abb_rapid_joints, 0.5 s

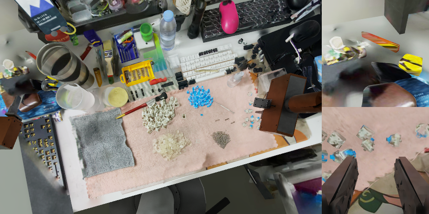R joints 120 -73 -96 -101 34 118 -45, 409 -354 74, 9 1 -100, 96 -26 8, 23. L joints 107 106 -89 -115 20 29 -15, 421 465 129, 93 0 -36, -1 -100 -3, 84. Camera 322 -42 694, 14 2 -99, 1 -100 -2
T_ROB_R: MoveAbsJ [120.0,-72.8,-96.2,-100.8,34.2,117.7,-44.6], vmax, fine, tool0;
T_ROB_R: g_MoveTo 23.4;
T_ROB_L: MoveAbsJ [106.7,106.4,-88.8,-115.4,19.7,28.9,-15.1], vmax, fine, tool0;
T_ROB_L: g_MoveTo 84.0;

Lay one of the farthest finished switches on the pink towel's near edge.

T_ROB_R: MoveAbsJ [123.5,-73.0,-102.0,-95.0,37.5,117.1,-55.6], vmax, fine, tool0;
T_ROB_R: g_MoveTo 23.7;
T_ROB_L: MoveAbsJ [106.4,106.1,-88.9,-115.6,19.5,29.3,-15.2], vmax, fine, tool0;
T_ROB_L: g_MoveTo 83.8;
